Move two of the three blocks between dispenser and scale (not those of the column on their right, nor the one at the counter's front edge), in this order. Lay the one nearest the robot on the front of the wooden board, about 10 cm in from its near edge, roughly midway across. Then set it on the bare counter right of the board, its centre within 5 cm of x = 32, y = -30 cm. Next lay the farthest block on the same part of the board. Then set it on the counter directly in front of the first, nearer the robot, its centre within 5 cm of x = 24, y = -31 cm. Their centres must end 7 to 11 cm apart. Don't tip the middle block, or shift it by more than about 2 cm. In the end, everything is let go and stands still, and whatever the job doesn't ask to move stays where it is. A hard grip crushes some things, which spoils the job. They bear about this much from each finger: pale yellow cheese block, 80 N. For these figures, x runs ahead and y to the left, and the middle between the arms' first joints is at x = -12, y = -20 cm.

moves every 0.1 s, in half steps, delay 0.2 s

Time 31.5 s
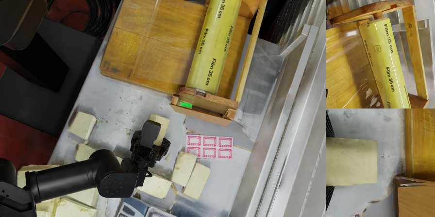C579 R489801283517587547594500467063e399709246 L495747405562559449438499422095e372706447

R501502503499500502519
R500502500499500502509
R497504501
R497506501
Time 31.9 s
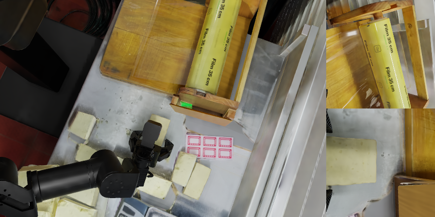C579 R489801283517586547594500467083e400710246 L495747405562559449438499422095e372706447

R497504501
R498504499
R494480487
R490458475
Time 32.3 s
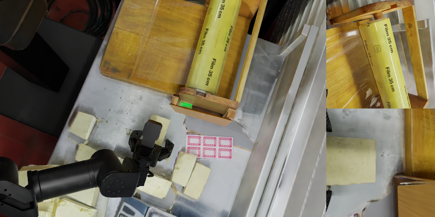C579 R489801283517587547594500467083e399709246 L495747405562559449438499422095e372706447

R503430453
R515416437
R525424440
R526440450
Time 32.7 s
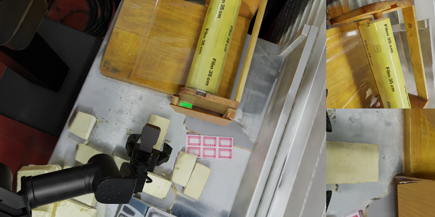C579 R489789275515587547595501467083e398704242 L495747405562559449438499422095e372706447

R516468474
R510486487
R501496498
hold
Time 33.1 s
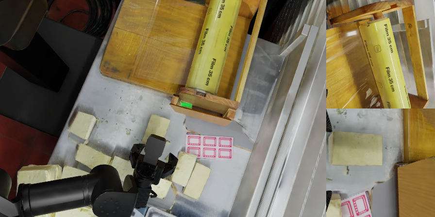C579 R492783270516587547594500467083e399701240 L495747405562559449438499422095e372706447

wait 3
R510502487497502498500e505502503
R537510459486506496500e520506510
R568518424474510493500e541510521
R589516402466512491500e558512531
R594510389460514492500e567510536
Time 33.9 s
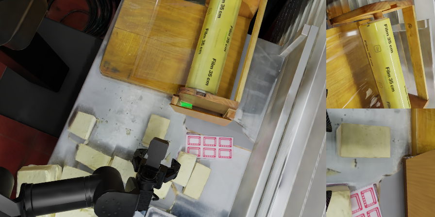C579 R500786258521592533593492463083e404702243 L495747405562559449438499422095e372706447

R587504394459516494500e568508542
R572498410464514497500e562504540
R551496433473510498500e549502535
R531496461482506498500e531500522
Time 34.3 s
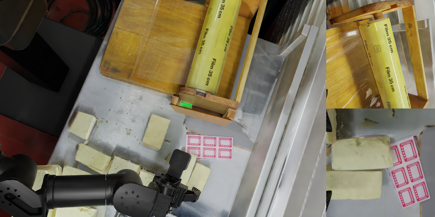C579 R514787236526597504588478459083e414704249 L495747405562559449438499422095e372706447

R515498488494504499500e514500511
R504500500
R502500501
hold
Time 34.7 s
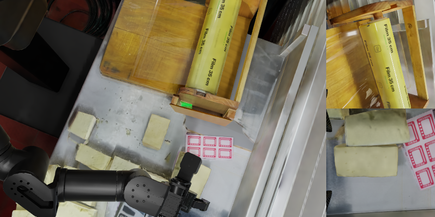C579 R517787233526596499587476458083e419704253 L495747405562559449438499422095e372706447

hold
R506512499498500499494
R511522497498500499494
R509520501500498500494
R509520501500498500495
R510524499
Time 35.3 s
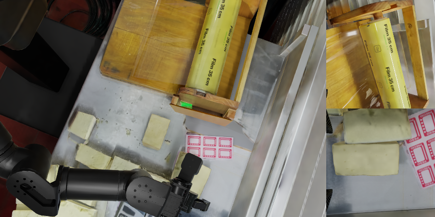C579 R519790232527596499587475458078e421704254 L495747405562559449438499422095e372706447

R506522501498500499500
R505522503
R502528504
R500526504
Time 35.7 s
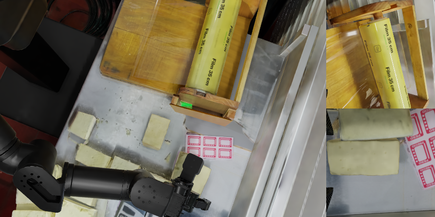C579 R520795232528596498587474458076e424704257 L495747405562559449438499422095e372706447

R504524505
R505524503
R502520504
R505522508
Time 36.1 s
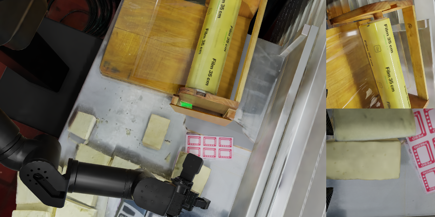C579 R520799232528596498587474458076e426705260 L495747405562559449438499422095e372706447

R506524509
R505520510
R503508507500500500460
R501502506501498498460
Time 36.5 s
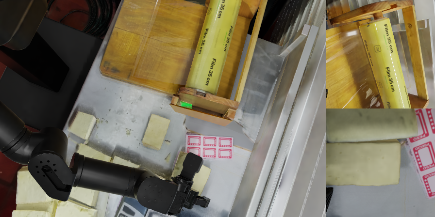C579 R521804233528596498587474458076e430704264 L495747405562559449438499422095e372706447

R501500506503498499460
R499500509503498499460
R499500506500500500460
R499502506500500500460e502500504
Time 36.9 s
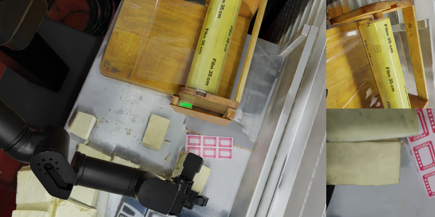C579 R521803233528596498587474458059e430704264 L495747405562559449438499422095e372706447

R502476504e485500482
R508450502e478494470
R512414500511496502490
R510390499520496503460
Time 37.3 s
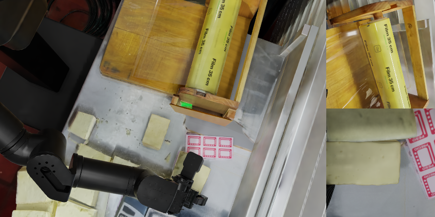C579 R521800234526596498587475458056e428704261 L495747405562559449438499422095e372706447

R509372496519496500460
R502372504517496499460
R484408514510498499460
R472438518
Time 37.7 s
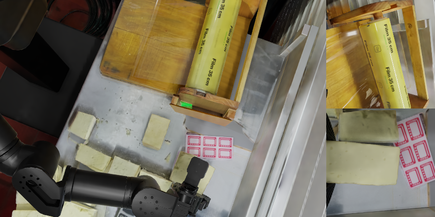C579 R519776236522597513589485458054e422699252 L495747405562559449438499422095e372706447

R477474519
R490492505
R499496497
R503494499
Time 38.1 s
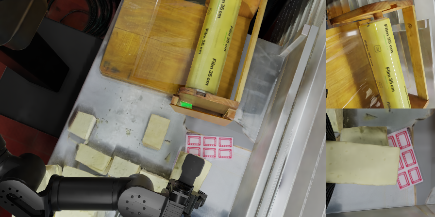C579 R515772238523597513589485458053e417699248 L495747405562559449438499422095e372706447

R503494499
R503496499
R503496499
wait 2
R501498503e497500498
R495498511498496499490e490502494
R487498525497492498490e479504489
R475504541497488498490e467506485
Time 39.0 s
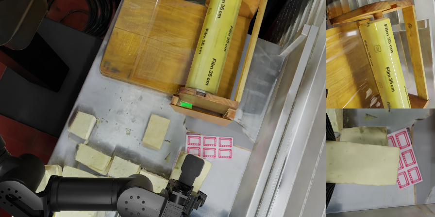C579 R516770240524596513590483459053e415699246 L495747405562559449438499422095e372706447

R463508557496486500490e460506480
R451512568497482501490e454504479
R437516583499478502490e450504479
R422518588501478503490e445502478
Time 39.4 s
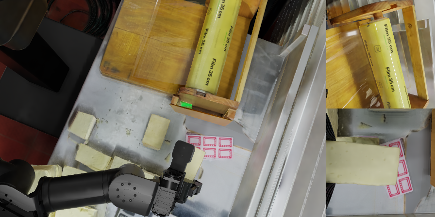C579 R509770252524596514593481470053e408699243 L495747405562559449438499422095e372706447

R408520596501478506490e444498477
R401518596503478507490e446496481
R397516594505480508490e448496482
R401514585505482508490e453494485
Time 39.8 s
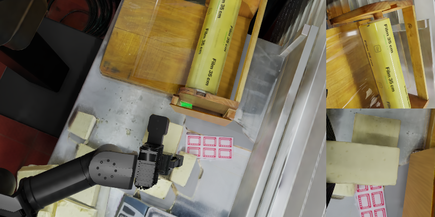C579 R492772271519596519597484484053e398699239 L495747405562559449438499422095e372706447

R411510572506484506490e461494488
R429508555504488505490e469494490
R453506530502494504490e482496496
R478506512e492500498
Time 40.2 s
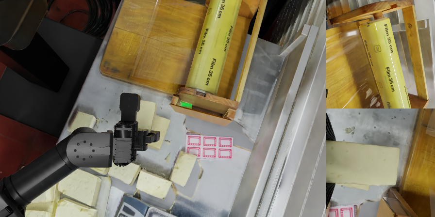C579 R477773284514596524599488492053e392698237 L495747405562559449438499422095e372706447

R494504501
R497504501
R497504501
R497504501
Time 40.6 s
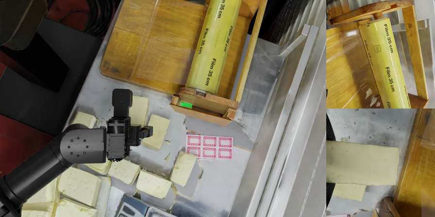C579 R475774285513596524599489493053e392699237 L495747405562559449438499422095e372706447

R497504501
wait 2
R503504511e507506504
R508514540503498502490e525518513
R516528585507492504490e549534530
R524536625510488504490e572546547
R525536658510486504490e588550563
R520532681507482504490e599550580
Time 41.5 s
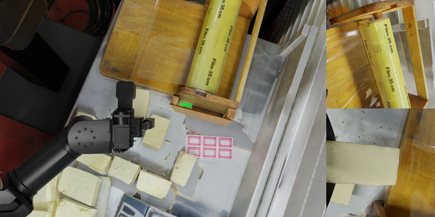C579 R478781302509595528600492496053e401704244 L495747405562559449438499422095e372706447

R514526694505478503490e604544594
R506518696504474500490e599534603
R498510687501474498490e589522607
R492502666498476496490e577514604
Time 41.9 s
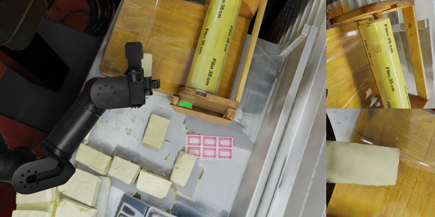C579 R480786334503595532600494508053e416711259 L495747405562559449438499422095e372706447

R489496641497480493490e563506593
R489494606497484493490e545500572
R493494564498488496490e528498546
R499494528e514498520
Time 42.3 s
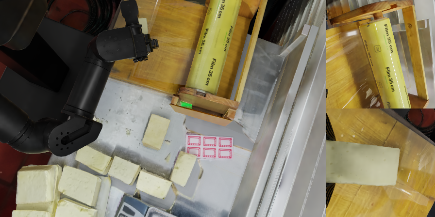C579 R477787361501595530597492521053e429714275 L495747405562559449438499422095e372706447

R503496507
hold
hold
hold
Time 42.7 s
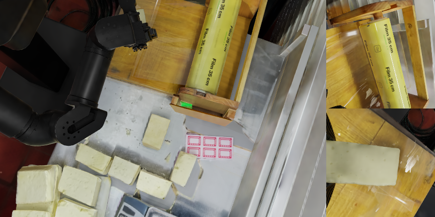C579 R477786365501596529597491524053e431714279 L495747405562559449438499422095e372706447

R502504501
R502510501
R499514502502500501490
R496514502
R496512502
R499510502
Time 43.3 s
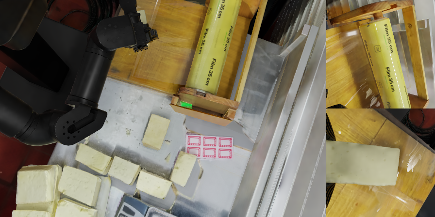C579 R477789365501595530597491524053e431714279 L495747405562559449438499422095e372706447

R499508502502500501490
R496508502
R496508502
R497510501503500499490
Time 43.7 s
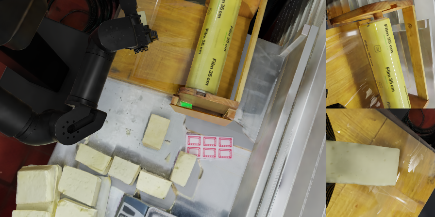C579 R477790365501595530597491524053e430715279 L495747405562559449438499422095e372706447

R497510501
R498510499
R500508500502500501490
R499508502
